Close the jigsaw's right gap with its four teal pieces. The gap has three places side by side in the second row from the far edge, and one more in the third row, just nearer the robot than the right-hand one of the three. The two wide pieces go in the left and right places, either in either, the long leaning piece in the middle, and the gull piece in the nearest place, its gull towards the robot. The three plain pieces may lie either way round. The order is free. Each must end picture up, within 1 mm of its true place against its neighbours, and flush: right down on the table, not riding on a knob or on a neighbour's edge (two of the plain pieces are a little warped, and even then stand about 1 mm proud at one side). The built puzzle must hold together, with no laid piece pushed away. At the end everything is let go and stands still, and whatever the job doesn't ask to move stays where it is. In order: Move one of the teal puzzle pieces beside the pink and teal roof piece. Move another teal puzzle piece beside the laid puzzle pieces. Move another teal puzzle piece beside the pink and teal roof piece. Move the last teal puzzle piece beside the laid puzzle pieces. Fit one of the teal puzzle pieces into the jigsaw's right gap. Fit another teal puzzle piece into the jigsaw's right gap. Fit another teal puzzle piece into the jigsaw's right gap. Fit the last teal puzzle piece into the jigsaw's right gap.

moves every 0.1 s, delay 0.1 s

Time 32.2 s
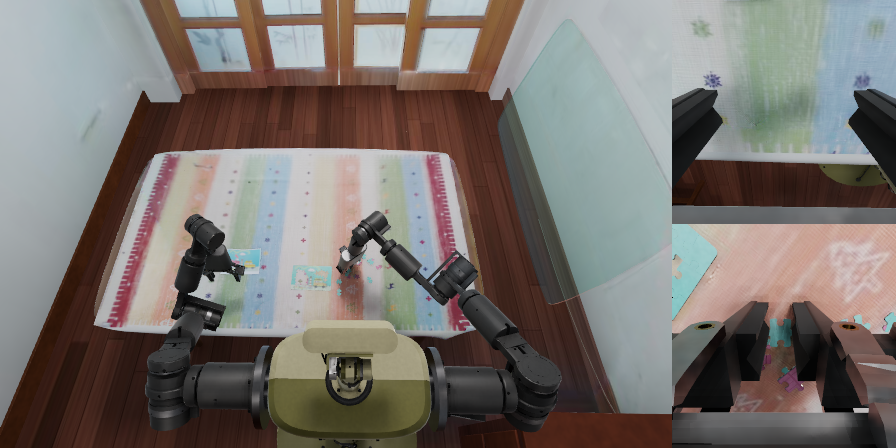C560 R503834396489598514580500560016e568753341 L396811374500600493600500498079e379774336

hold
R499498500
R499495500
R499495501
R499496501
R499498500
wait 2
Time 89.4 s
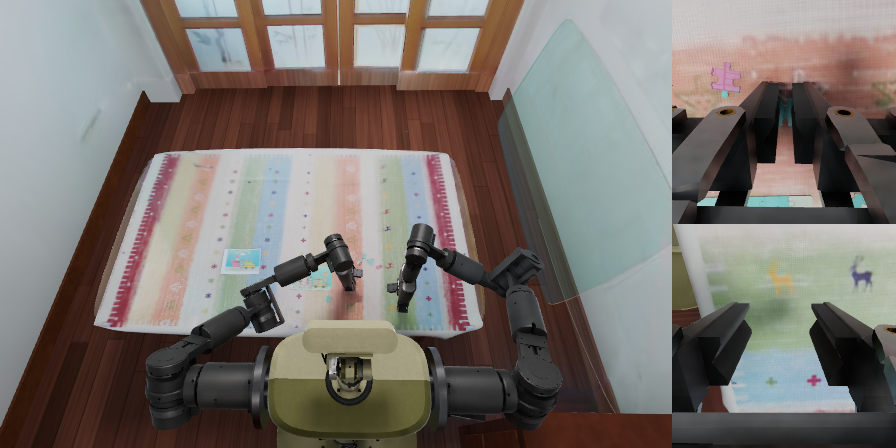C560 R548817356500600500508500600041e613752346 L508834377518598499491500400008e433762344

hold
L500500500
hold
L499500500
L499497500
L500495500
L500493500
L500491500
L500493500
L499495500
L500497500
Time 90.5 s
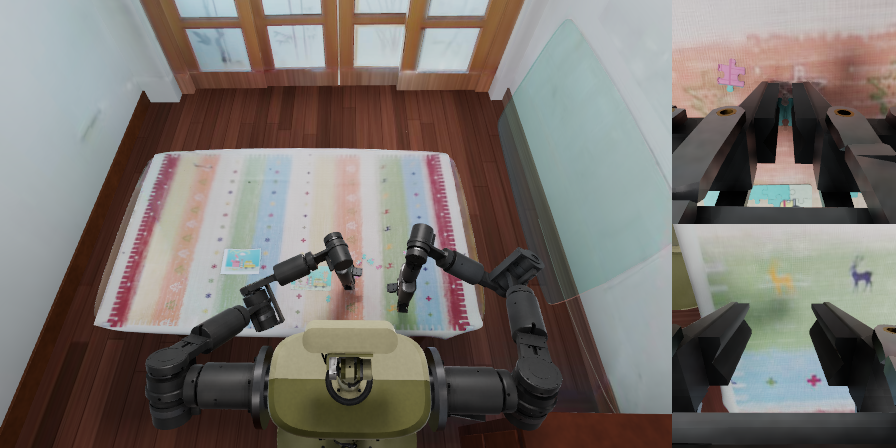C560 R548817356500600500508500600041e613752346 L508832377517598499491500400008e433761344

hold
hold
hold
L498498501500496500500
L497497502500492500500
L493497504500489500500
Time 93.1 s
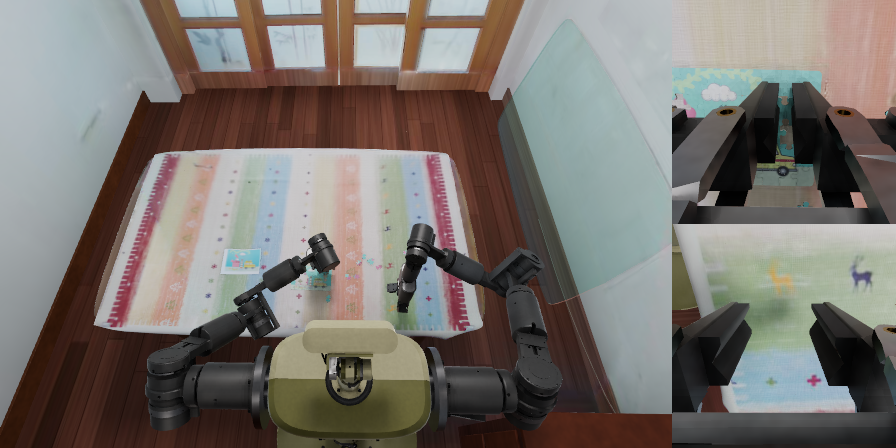C560 R548817356500600500508500600041e613752346 L482832393502598517600499497008e427770341

hold
hold
hold
L501503500500501500500
L502505500
L501503500
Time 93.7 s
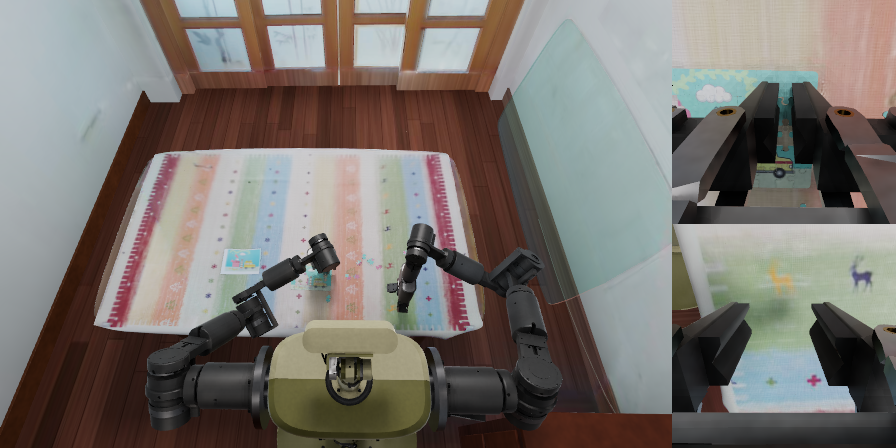C560 R548817356500600500508500600041e613752346 L483833394502598518600499496008e426770341

hold
hold
hold
L501500499
L501500498
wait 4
L500500500500500500520
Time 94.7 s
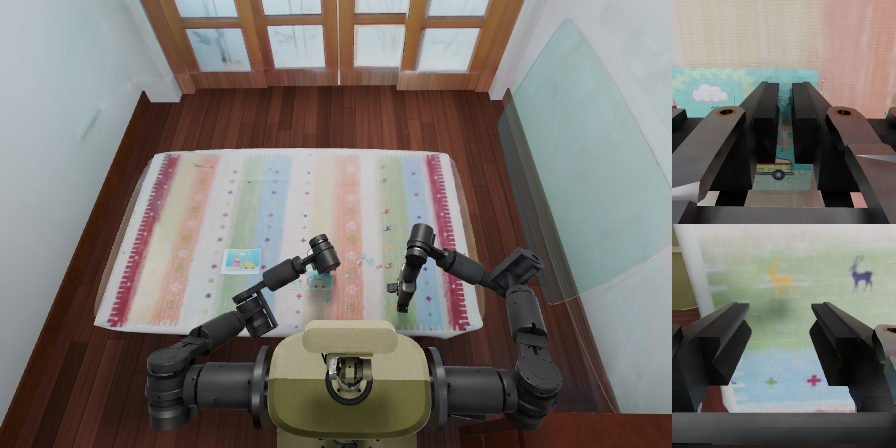C560 R548817356500600500508500600041e613752346 L483833394502598518600499496008e426770341

L500500500500500500520
L499500500500500500514
hold
L500499499500500500519
L500496499500500500519
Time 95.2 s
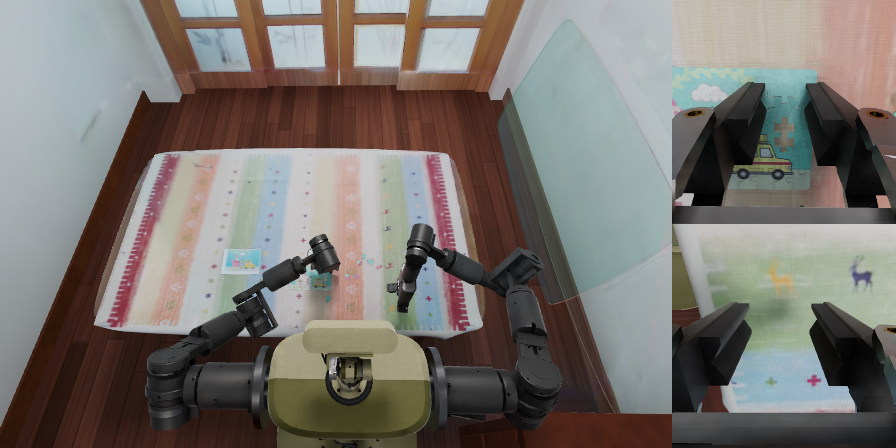C560 R548817356500600500508500600041e613752346 L483833393502598518600499496032e426770341

L500493493500500500513
L499491487
L498494484
L499496482e495505498
L499498488e495503499
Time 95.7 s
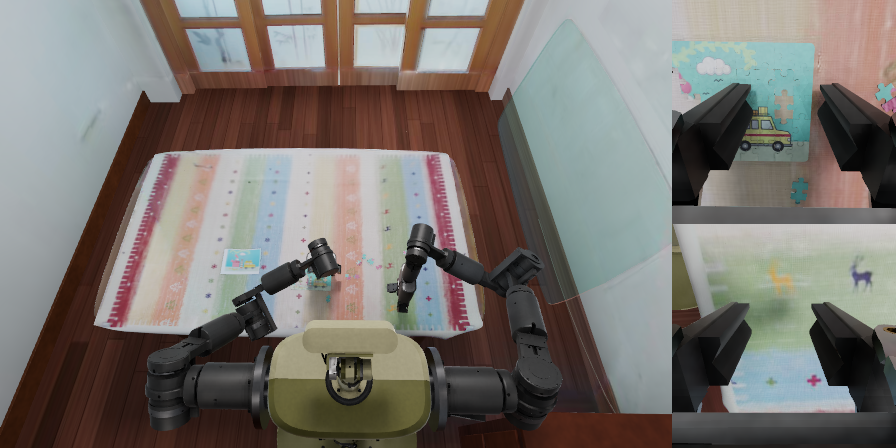C560 R548817356500600500508500600041e613752346 L483829387502598518600499496045e425772340

L499499494
L499500497
hold
hold
hold
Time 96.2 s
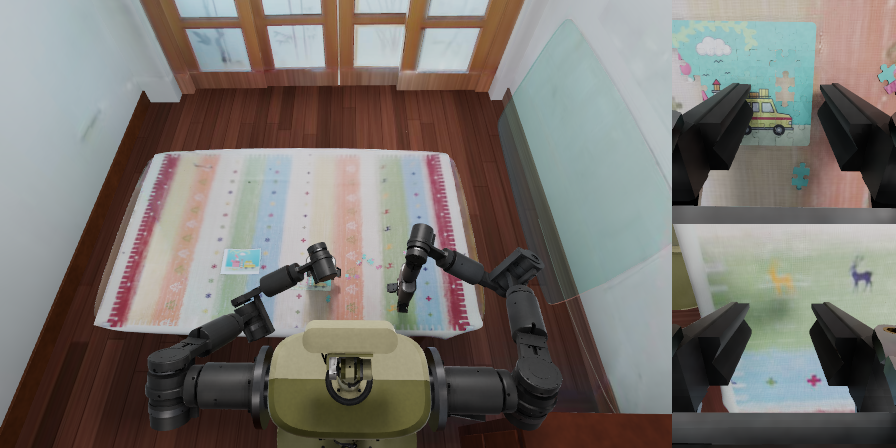C560 R548817356500600500508500600041e613752346 L482829385502598517600499496045e424772340

hold
L500501507500500500517
L501502515500500500517
L501501525500500500512
L501501533
L501501529
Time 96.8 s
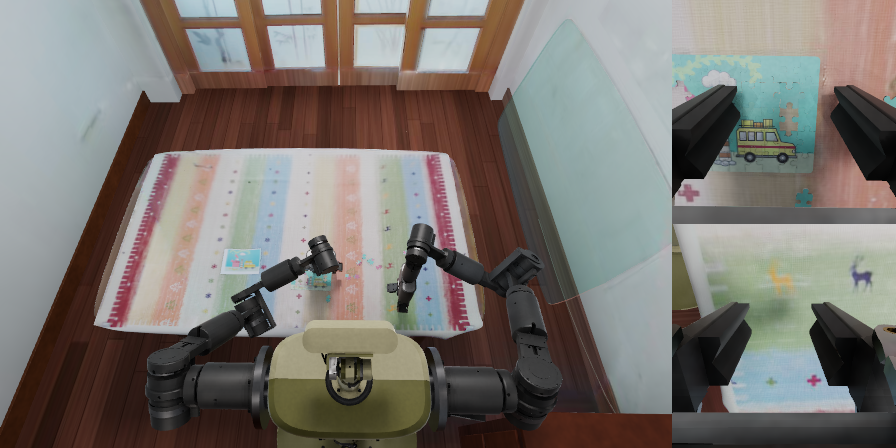C560 R548817356500600500508500600041e613752346 L482831395501598518600500496061e425768343

L501501524
L501501513
L501499503
hold
hold
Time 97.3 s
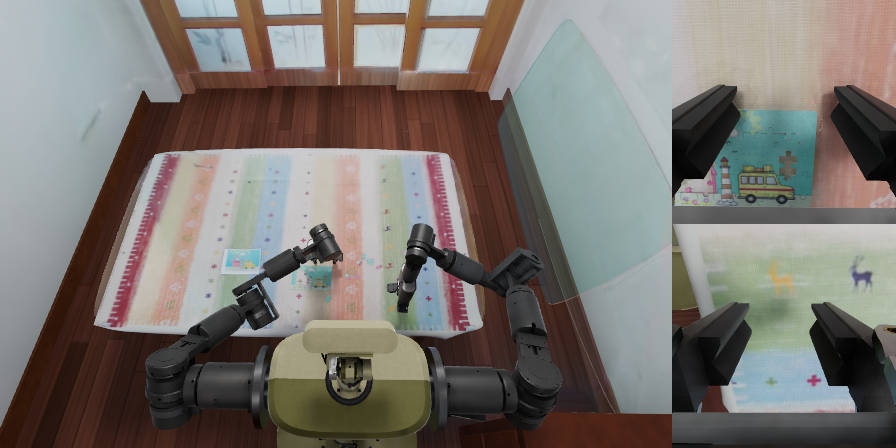C560 R548817356500600500508500600041e613752346 L482831402501598518600500496061e426764345

hold
L500499498500506499460
L500498497500512498460
L498498494499521497460
L498497490498529496471
L497496476497537494490
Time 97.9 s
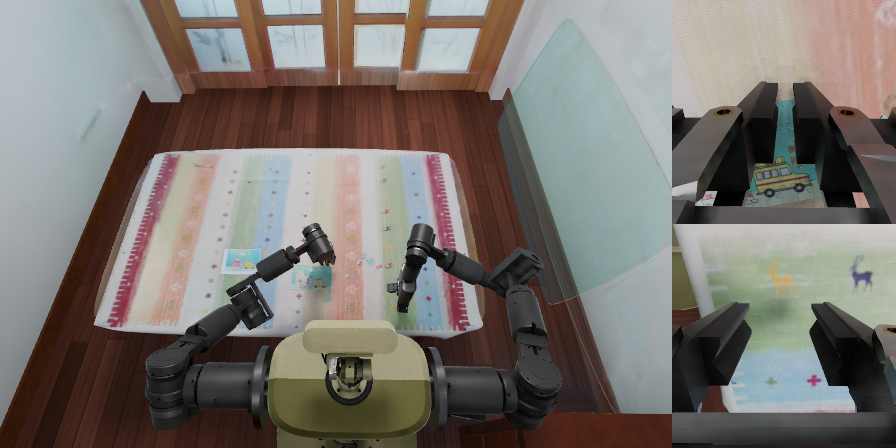C560 R548817356500600500508500600041e613752346 L482830398511598514593495464000e420765346

L496495462496544494500
L497498469495545495500
L499500481494545495500
L501502490492544496500
L503504495492544498500
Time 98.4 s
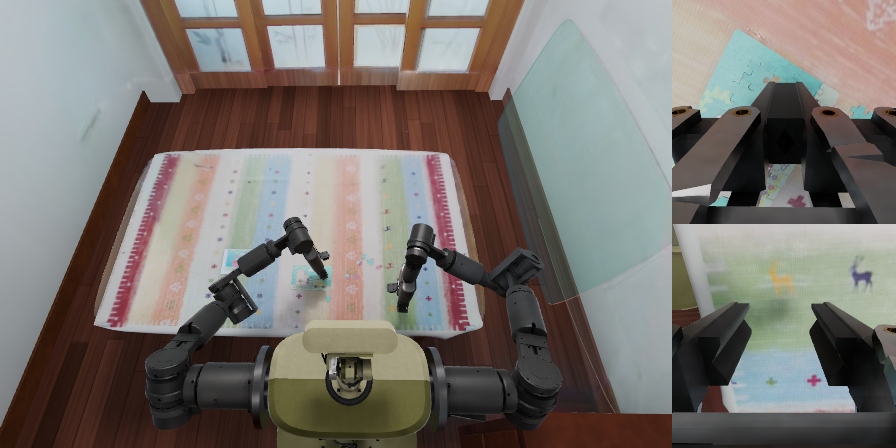C560 R548817356500600500508500600041e613752346 L481830385521597487529481406000e412760350

L505502498494534499500
L505501500496524500500
L504501500498512500500
L503500500
hold
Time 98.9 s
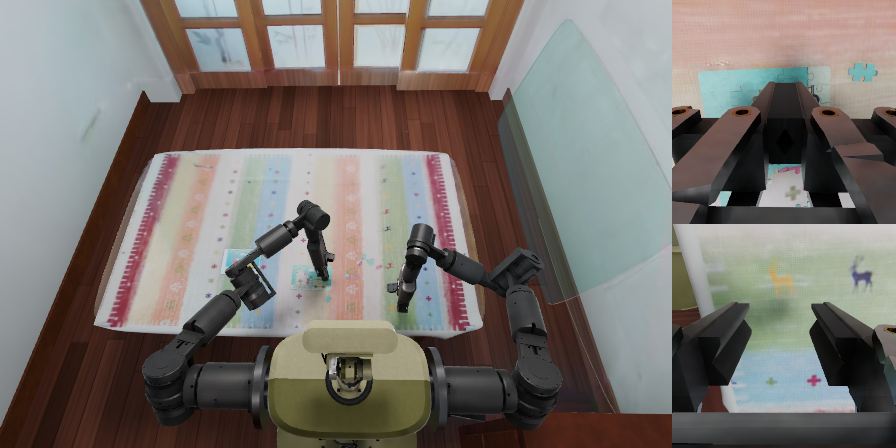C560 R548817356500600500508500600041e613752346 L483831384514596474491475404000e425746354

hold
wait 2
L501503499
L502506498
L502505498
L501504499
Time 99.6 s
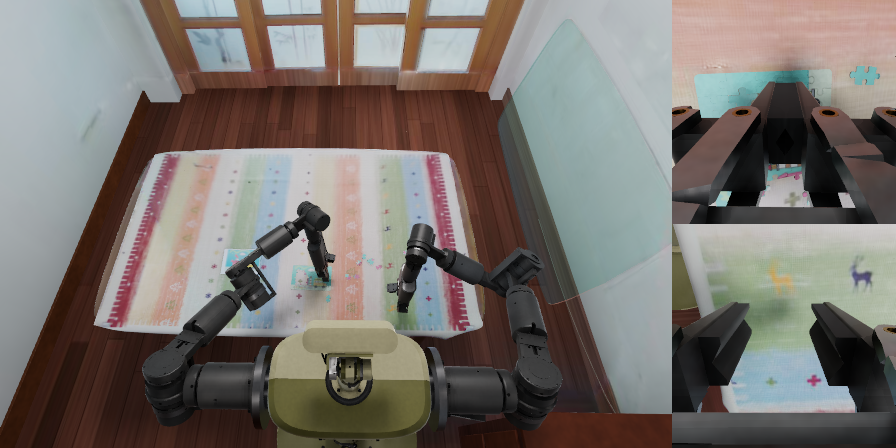C560 R548817356500600500508500600041e613752346 L484832384514595474491475404000e426747353

L500502500
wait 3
L499499500
L498498500
hold
hold
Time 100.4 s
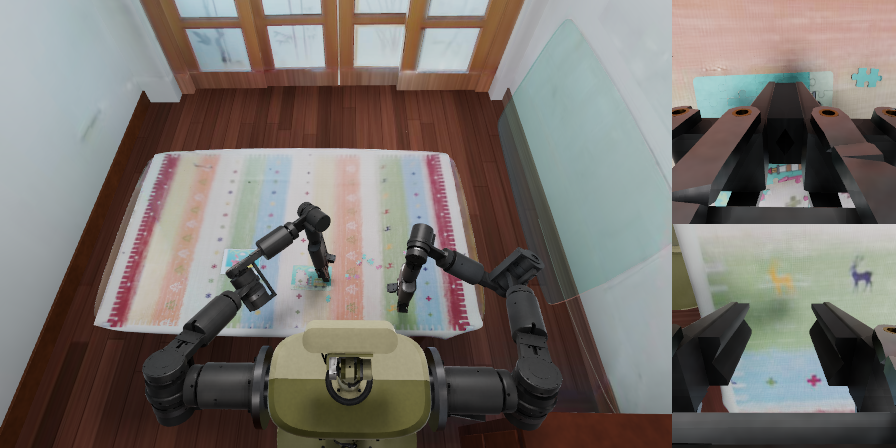C560 R548817356500600500508500600041e613752346 L484833384515595474491475404000e426747353

hold
hold
L501501500
L501503500
L500502500
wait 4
L499499500
hold
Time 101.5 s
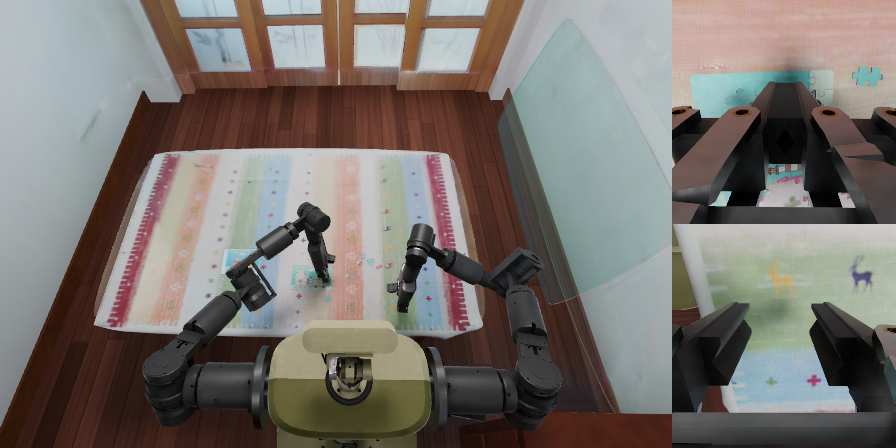C560 R548817356500600500508500600041e613752346 L484833384515595474491475404000e426747353

hold
hold
hold
L499500500
L498501500
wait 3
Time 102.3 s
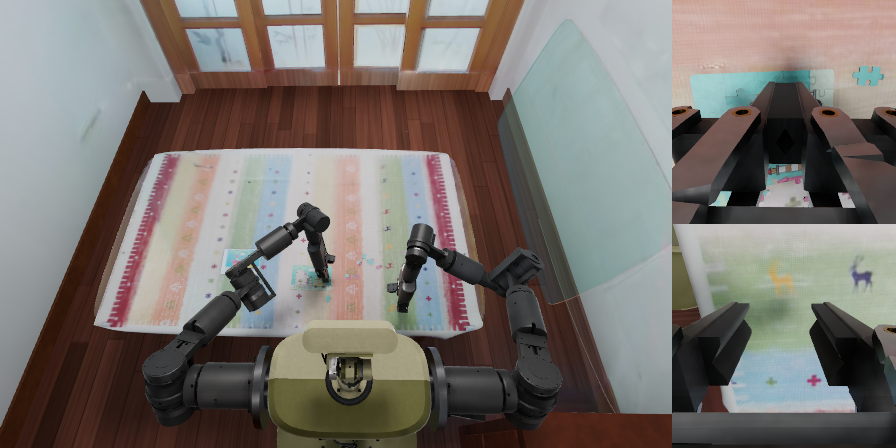C560 R548817356500600500508500600041e613752346 L483833384515595474491475404000e425748353

hold
L501499500
L502498499
L502499499
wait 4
L498500501
L496501502
L497501502
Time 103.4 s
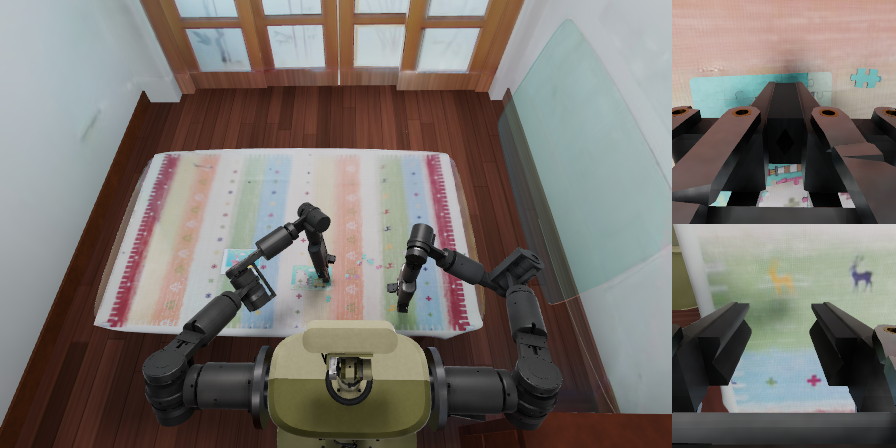C560 R548817356500600500508500600041e613752346 L483833383515595474491475404000e425748353

hold
hold
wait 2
L502499500
L504499501
L504499501
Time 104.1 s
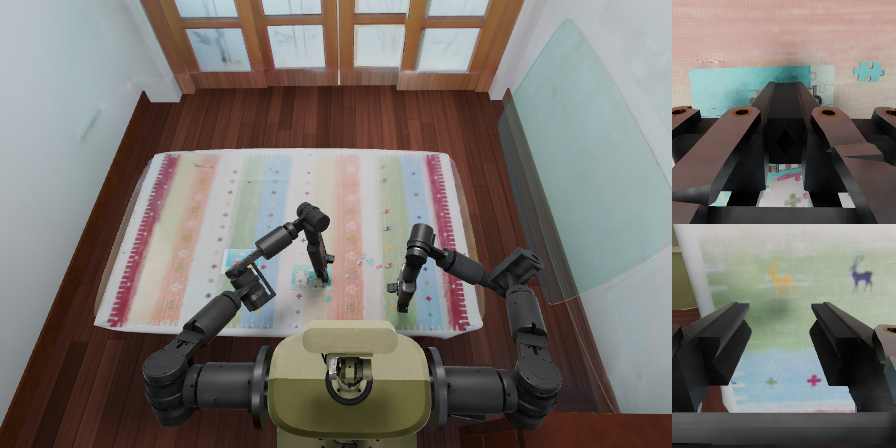C560 R548817356500600500508500600041e613752346 L483833384514595473491474404000e426747353

L503498501
hold
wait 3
L500501500
L500501501
hold
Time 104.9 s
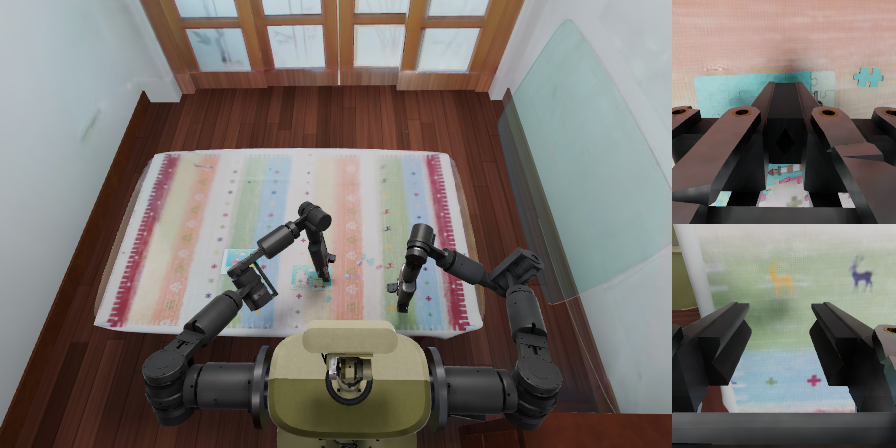C560 R548817356500600500508500600041e613752346 L484833384514595473491474404000e427746353

hold
hold
hold
L501501500
hold
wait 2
